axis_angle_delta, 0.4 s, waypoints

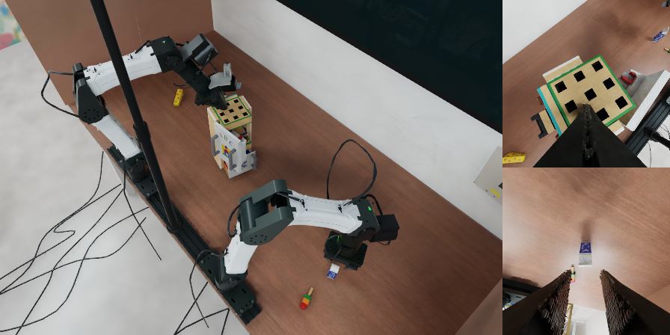R 262 -431 104, -6 -3 -100, 41 -91 0, 40. L 294 116 286, 41 -40 -82, -70 -71 0, 0. Camera -168 -549 1070, 38 44 -81, 76 -65 0

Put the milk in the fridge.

right position: -0.6 0.0 -2.1; rotation: 0.01 0.32 0.95 2.1; gripper: 4.1
left position: -0.5 0.7 -2.8; rotation: 0.52 0.84 0.16 6.1
